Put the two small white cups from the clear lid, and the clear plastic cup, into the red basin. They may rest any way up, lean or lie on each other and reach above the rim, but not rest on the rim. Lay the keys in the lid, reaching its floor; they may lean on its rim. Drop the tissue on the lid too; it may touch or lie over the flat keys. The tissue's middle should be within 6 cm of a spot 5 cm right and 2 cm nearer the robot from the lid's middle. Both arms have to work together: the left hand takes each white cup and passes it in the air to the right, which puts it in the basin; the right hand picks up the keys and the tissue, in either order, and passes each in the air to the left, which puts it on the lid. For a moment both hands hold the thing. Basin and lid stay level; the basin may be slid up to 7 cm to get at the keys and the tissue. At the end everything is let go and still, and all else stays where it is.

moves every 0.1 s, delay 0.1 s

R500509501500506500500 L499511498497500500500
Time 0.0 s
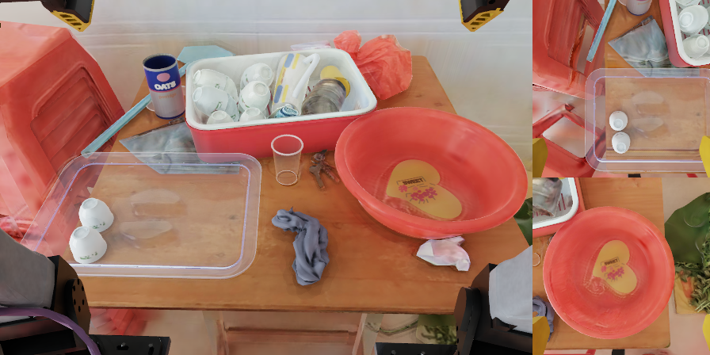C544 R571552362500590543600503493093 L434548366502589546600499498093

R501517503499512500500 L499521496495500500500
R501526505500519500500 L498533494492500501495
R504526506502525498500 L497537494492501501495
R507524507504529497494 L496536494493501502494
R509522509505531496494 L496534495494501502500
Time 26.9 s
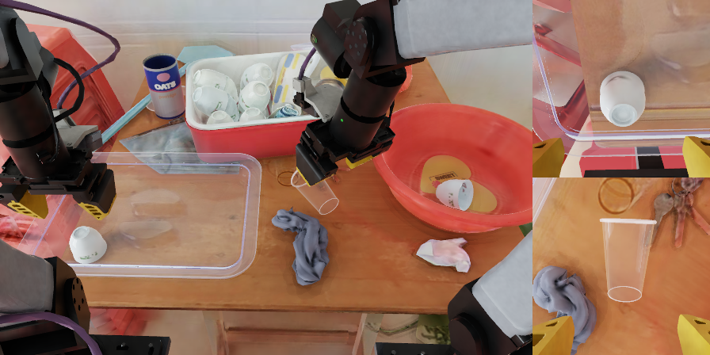C544 R522605360485596522586502551061 L433603342501600500600499495072

R496503510504504498500
R498502510505503498500
R499499509505503499500
R501497509505502499500
R502497509505502499500
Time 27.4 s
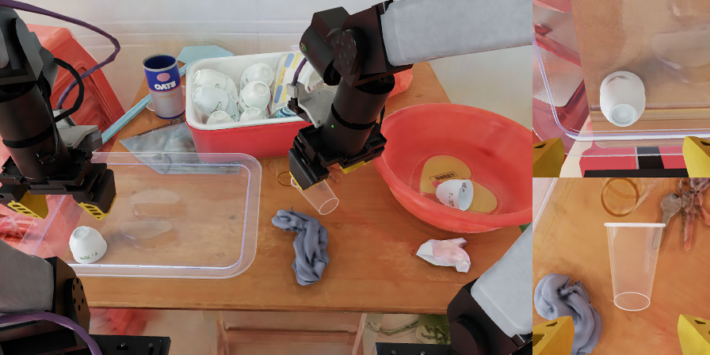C544 R521607360486597522587502549061 L433603342501600500600499495072

R502497509505501499500
R502497509505501499500
R502497507504501499500
R502497505
R501498503
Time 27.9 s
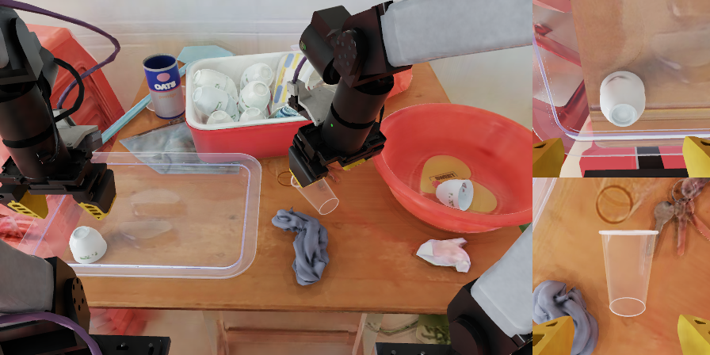C544 R521606362487596525588500548061 L433603342501600500600499495072

R501498502
R500498501
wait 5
R498508505 L500510499
R495517511 L500520499
R494530514500501500500 L500532499
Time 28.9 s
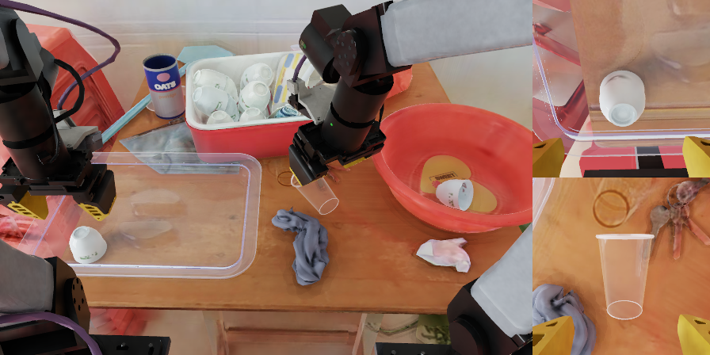C544 R521606363487596526588499548061 L433605342501600499600499495072

R493542514 L499538504
R495542510 L498537509503499501500
R496537508 L498533512504499501500
R497527507 L497525514505500501500
R498522506 L498520513505500501500
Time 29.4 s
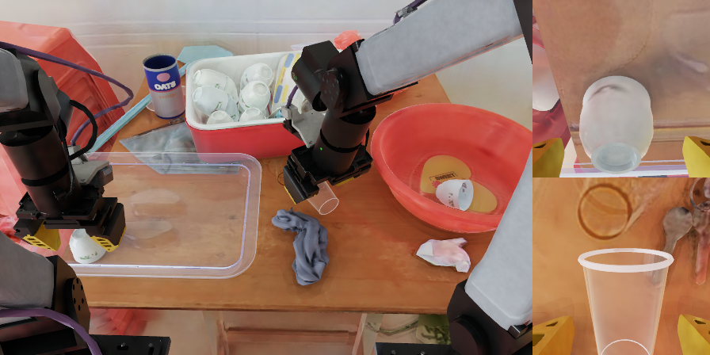C544 R519620366488596525588499547061 L433617339502600496600498495072

R499515505 L498514512505500501500
R499511502 L499509509504500501500
R500508500 L499506507503500501500
R501508499 L499504506
R502508498498501499469 L500504504
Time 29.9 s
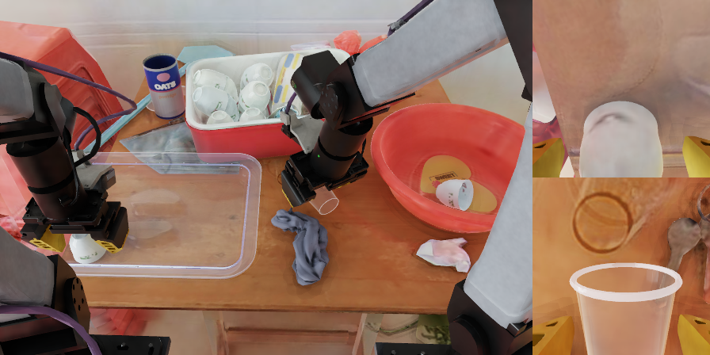C544 R518622368486595528588499547061 L433620341501600499600499495072

R502508497498501499469 L500504503
R501507497498500499484 L500504503
R502507497498500499487 L500503502
R502507497498500499487
R502507497498500499487
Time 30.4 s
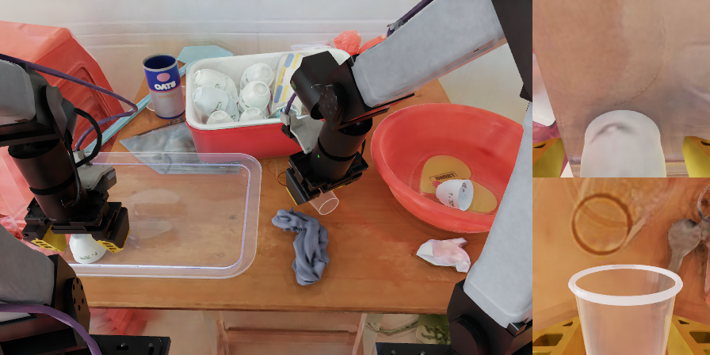C544 R518623368486595528588499547044 L433621342501600500600499495072

R501507497
R501507497
R503495497 L500500499500500500462
R506484498 L500500499500500500462
R507470498 L500500499500500500480
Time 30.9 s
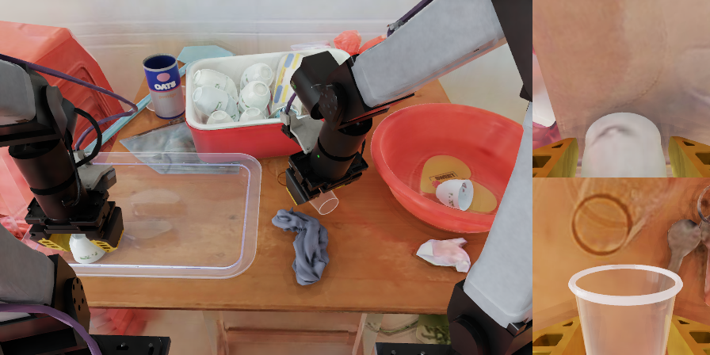C544 R518623368486595528588499547044 L433622342501600500600499496050

R509455500 L500500499500500500488
R509445502 L500500499500500500488
R512439503 L500500499500500500488
R515441500
R517449496498497500490
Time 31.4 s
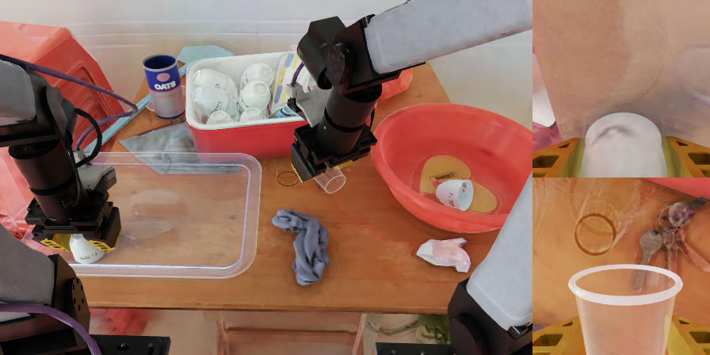C544 R521610370487595528590499545044 L433622342501600500600499496046

R523456495498497500490 L502488500
R529460495498496500490 L503477500
R535467496498496501490 L512465502500502495490
R536472498499495502490 L520455506502504491490
R523477496500494502490 L519462507502504491490
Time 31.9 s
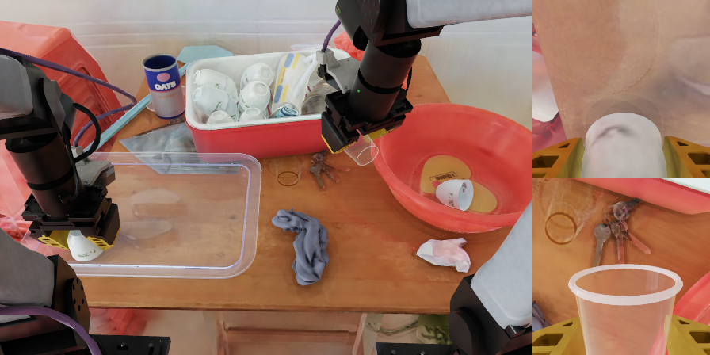C544 R533600373491596527591497541044 L433617342501600500600499495046

R522479497501493503490 L528468504501505486490
R524479500502492503490 L536471502500506483490
R533478503502494504490 L544467505501507480490
R536479505503494503490 L547464509503507478490
R534480505503493503490 L548464509503507477490
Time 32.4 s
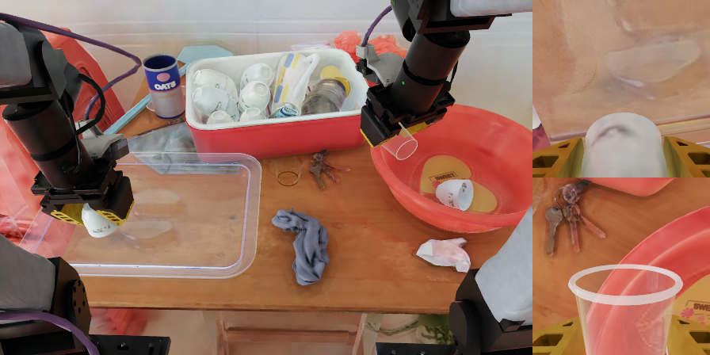C544 R548599374492596525591497540044 L442608345514599502598486488046

R532483504502492503490 L549465508503507476490
R532488504501492504490 L551466508502507476490
R532492505500492504490 L552467508502507476490
R527503505500492504490 L553469509502507475490
R521510506500492504490 L553471509501507475490
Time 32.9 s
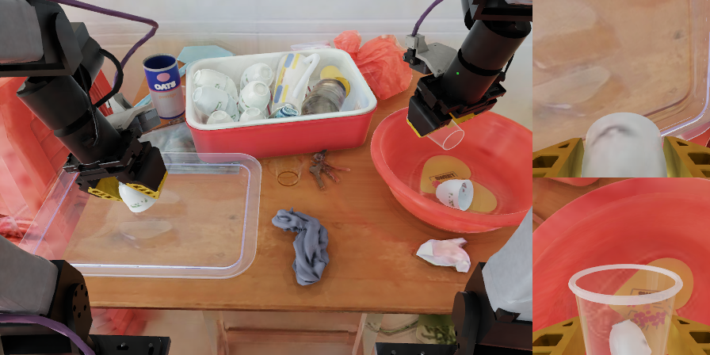C544 R565599377492596527592496540044 L457600348536593504591465477046

R510519506501492504490 L553473511501507475490
R502526508503493503490 L554473514502507475490
R496531509504494503490 L555474518504506474490
R494534509504495503490 L556474520506506474490
R495527512505495503490 L556474521507506473490
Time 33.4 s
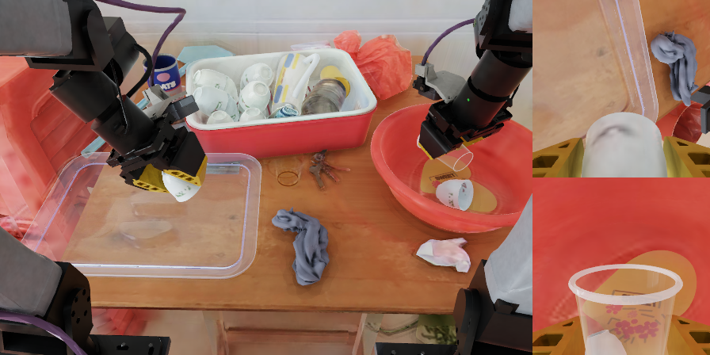C544 R570611377491597521590499543044 L473596349556583498579446471046

R495520513506496503490 L557473522507507473490
R495513512506496503490 L557473522506507473490
R494510510506496503490 L557473521506508473490
R493504508505496503490 L557472521507508472490
R494503504503496503490 L557470521507508472490
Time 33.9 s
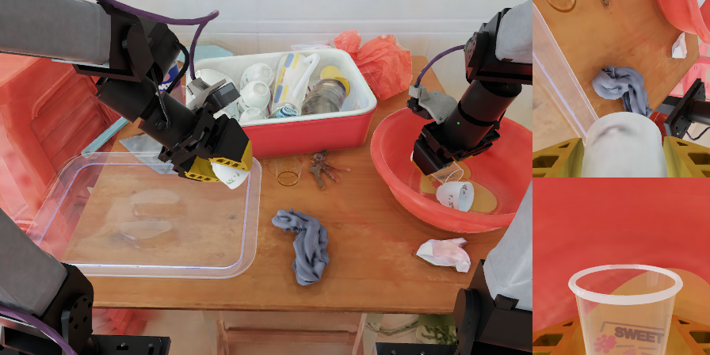C544 R571620380491596525590497543044 L490594353573568495562430464046

R494503500501496503518 L550470519507507474490
R494503499500496503518 L543472517506506477490
R495491496499496503514 L531474513506505482490
R496476496501496503500 L521477510505504486490
R496460493501497503500 L515480506504504489490
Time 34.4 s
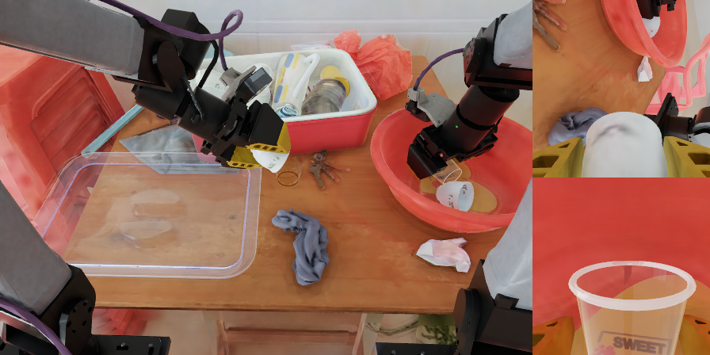C544 R570622380490596525590497544061 L503591358584554494548422459046

R496445492502497503500 L512482504503504491490
R497440494503498502500 L511484503503504491490
R489446490507493505500 L511484503503505492490
R480457484509489508500 L509486503503504493490
R469466479512484511505 L507488503503503495490
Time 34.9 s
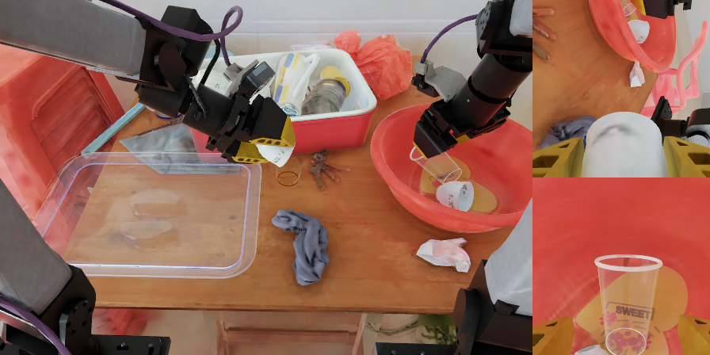C544 R570608379489595530588495547061 L504590359586550493543420458046

R462472477514481512505 L504491502503502496490
R457476479516479513500 L502494502
R455475484518478513500 L501497501
R454473489521478513500
R453471492524477512500
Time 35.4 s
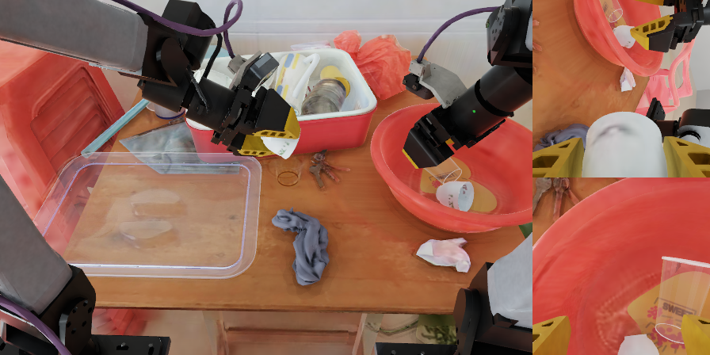C544 R558602370472588538579499561066 L506587359588546493538419456046

R452469493525477512500
R453469493526477513500
R453468493526477513505
R454468492526477513505
R454467492526477513500
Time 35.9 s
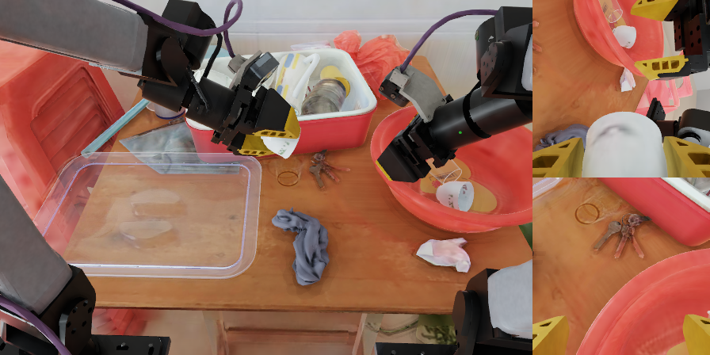C544 R543598365451574547563493577069 L506587360588546493538419455046

R454466491526477513500
R454466490526477513500
R457466490525478513500
R467470493521483511500
R472471494519485510500
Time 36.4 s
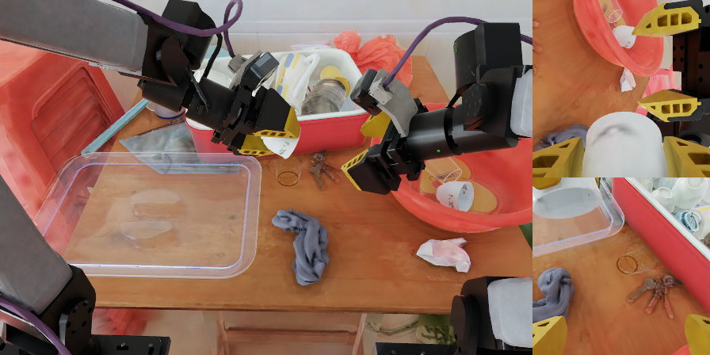C544 R528593360432556547545482587070 L506587360588546493538419455046

R475472494517487509500
R475473493516487508500
R478475493515489508500
R482477494512491507500
R485478494511492507500
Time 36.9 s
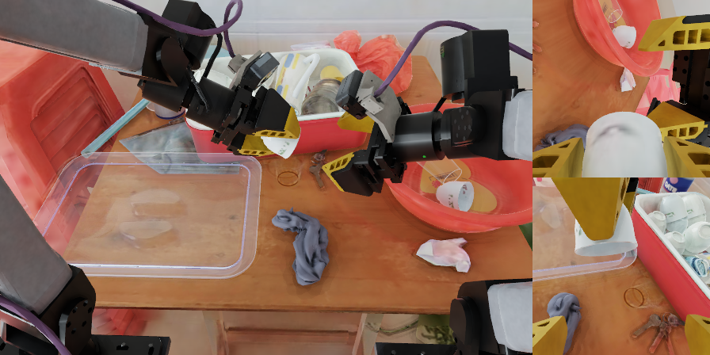C544 R520589358423545545536472589070 L506587360588546493538419455046

R486478495510492507500
R486479494509492507500
R485480493509492507500
R486480493509492506500
R489482494507494505500
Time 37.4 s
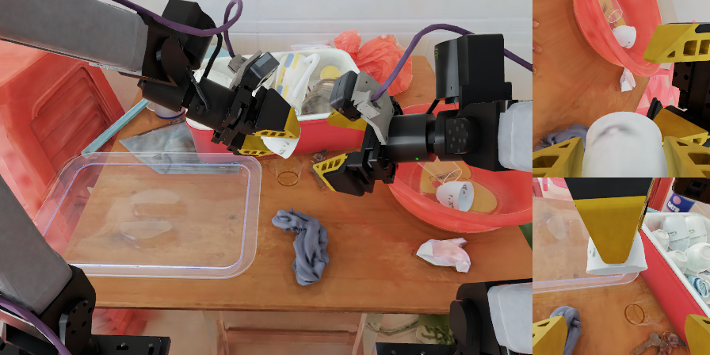C544 R517588357419539543532467589070 L506587360588546493538419455046

R492482495506495505500
R494483496505496504500
R494484495505496504500
R494485495505496504500
R495485495505496504500
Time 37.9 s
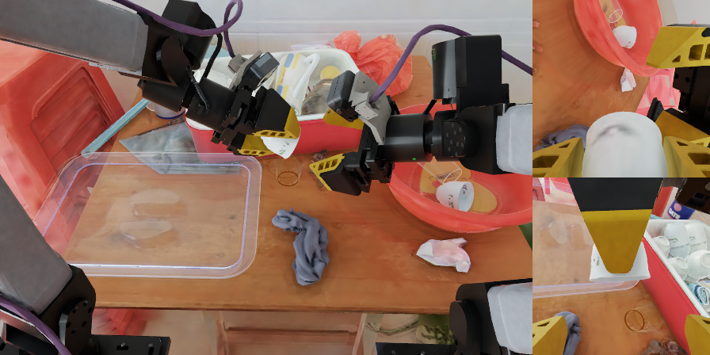C544 R516587357418537543531466589070 L506587360588546493538419455046

R496487496504497503500
R497492497502498502500
R498497498
hold
hold
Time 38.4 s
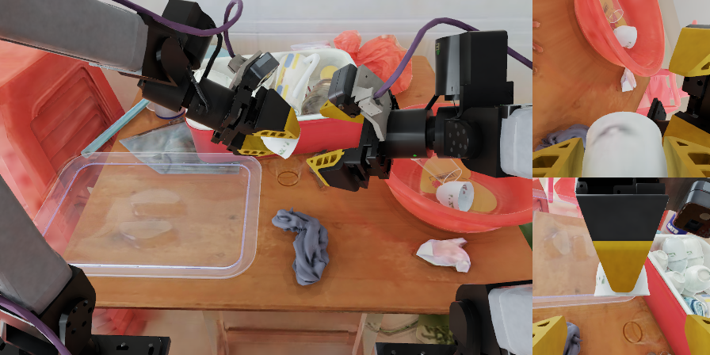C544 R514583356415533542529463588070 L506587360588546493539419455046

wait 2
R493503504
R486506507
R478511512
R477515518499504499500
R480514521500505498500
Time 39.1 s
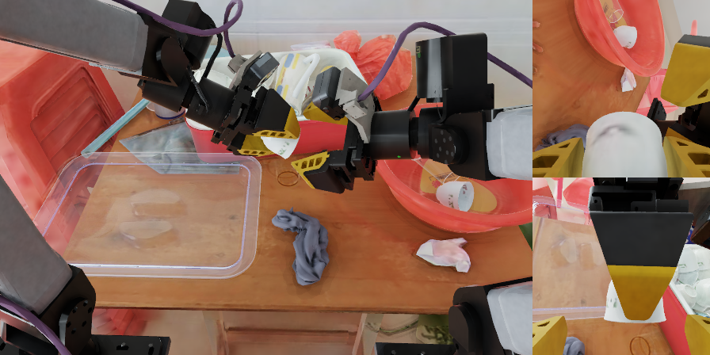C544 R508584355413532537525464590070 L506587360588546493539419455046

R484510523502507499500
R488506522503507499500
R490504520503507499500
R495502517502506499500
R500500515502506499500
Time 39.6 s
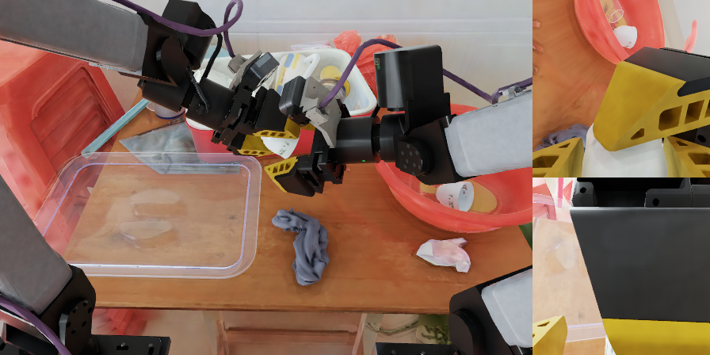C544 R500589359413533536525465590070 L506587360588546493539419455046

R502499513502506499461
R502499512502505499461
R502501509501504499480
R500501506500502499489 L500499503
R501501505500502499489 L500499503
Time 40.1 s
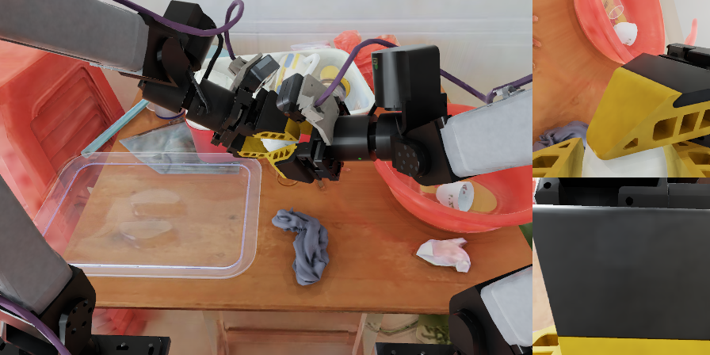C544 R500588361414532540528463589043 L506587359588547492539419456046

R501501505500502499489 L500499503
R501501505 L500499502
R500500504 L500499502
R501500503 L501499502501500499530
R501500503 L501499501501500499530
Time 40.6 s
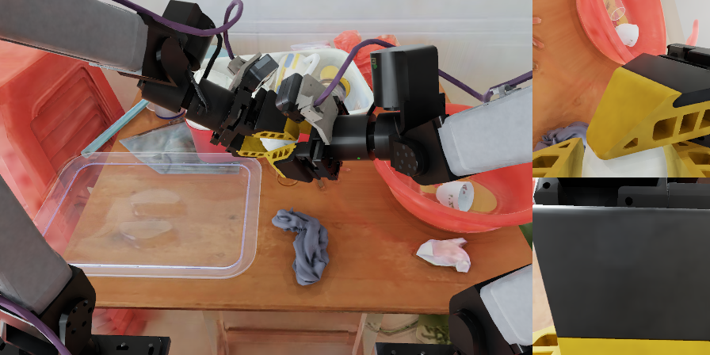C544 R500588361414532540528463589043 L506587359588547493539419456051

L501499499500500500520
L500501497
R500498498 L499501496
R500499498 L499501497
R510503497 L490497498
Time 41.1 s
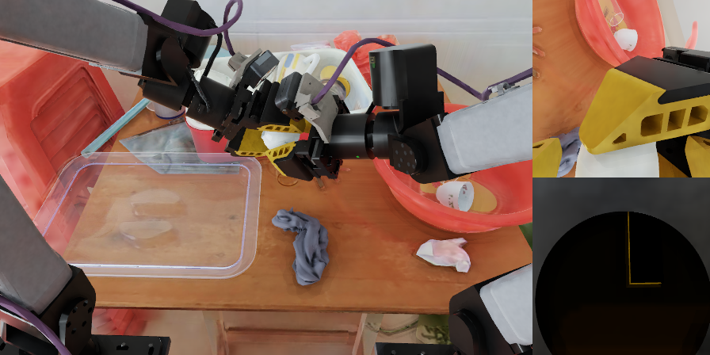C544 R500589363416533542530463588043 L506587360588546494539420454075

R520507497 L482492498
R532510496499499499490 L472486499
R540513493497498496490 L465478502
R541513488494496494490 L463473500499502498479
R540508487493495492490 L463473495499503498479
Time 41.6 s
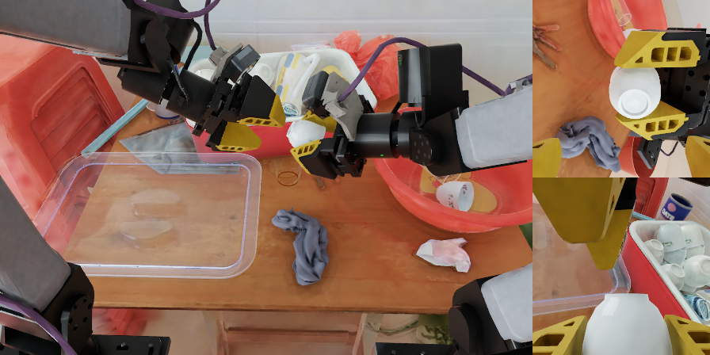C544 R511592365419537546534466588043 L498584363588548496541421455070

R538502489493494492490 L470478490497504498478
R538501488492494492490 L476484487495504499489
R538505485490494492490 L486490486494504499494
R537509484487495493490 L492495489494503498500
R536511482486495494490 L496498491494502498500
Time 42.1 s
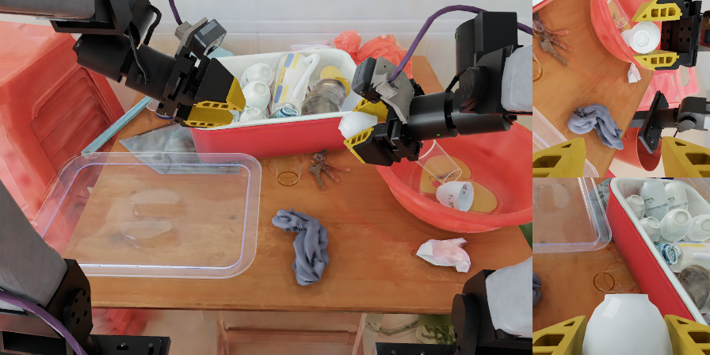C544 R530590369427551546532466589043 L488577363587548496540423451044

R536509482486495494490 L498499494494500498500
R536508483487496494490 L498499496494500498500
R537507484487497494490 L498498497494500498500
R537508484486497493490 L498499497494500498500
R537508484486498493490 L499499498496500499500
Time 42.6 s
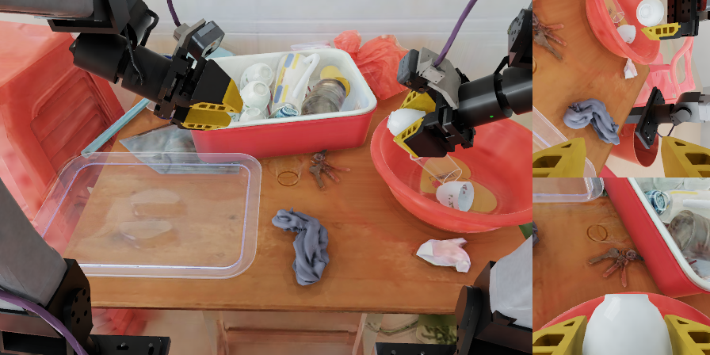C544 R548591371434564540530473591043 L488577362588547494539421452044

R537507484485498494490
R537507484485499494490
R537507485485499494490
R536507484485499495490
R536506484484499495490
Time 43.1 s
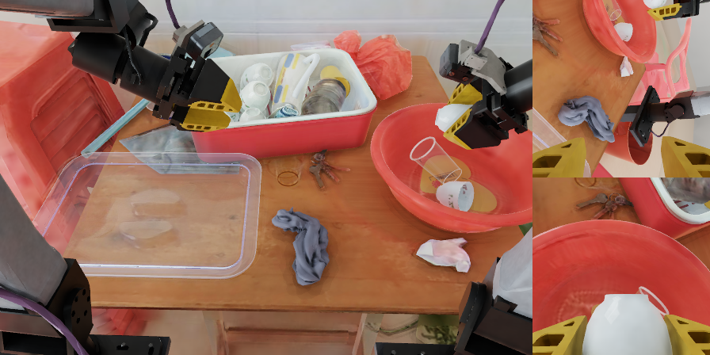C544 R567592373446576535529478593043 L487577361588546492538420454044

R537506484484500495490
R533514484483500495490
R530522483481501494490
R517535481481501494490
R508544481482501494490
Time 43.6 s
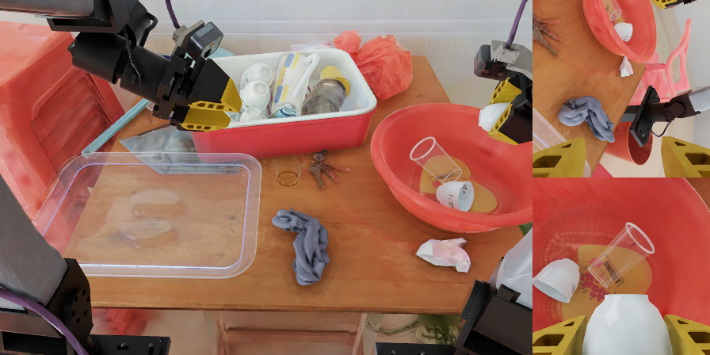C544 R583595374458587526530486594043 L487577361588546492538420454044

R502549482484502495490
R499555485486503495490
R497553489489502498490
R497547492493502500490
R498538493496501501490
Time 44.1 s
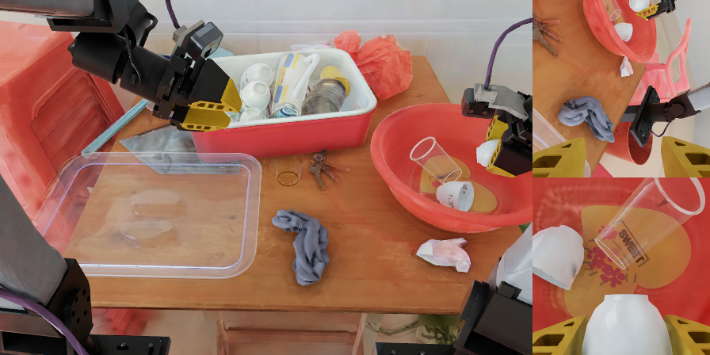C544 R586610371467593515531496595043 L487577361588546492538420454044

R496533492496501502490
R495524491496501502490
R494518490496501503490
R493513489496500504515
R492512488495500504515
